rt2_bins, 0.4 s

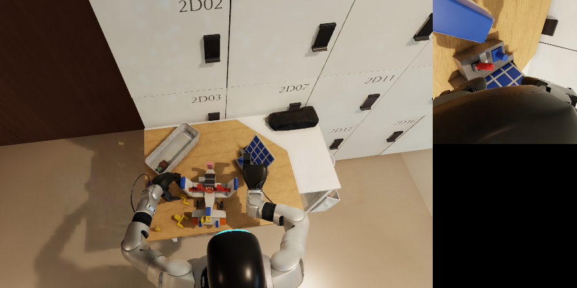R 398 -113 123, 71 5 -70, 68 23 70, 45, tips -31 56 132, -31 107 127, -56 43 54. L 325 158 61, -28 -58 -77, 95 -26 -16, 37, tips 8 61 131, 5 104 133, 43 42 58. Camera -32 39 1115, 47 -3 -88, -7 -100 0

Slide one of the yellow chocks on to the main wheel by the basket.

0 128 128 128 128 128 128 122 128 128 128 128 128 128 128 128 128 126 125 120 128 128 128 139 128 128 128 128 128 128 128 128 128
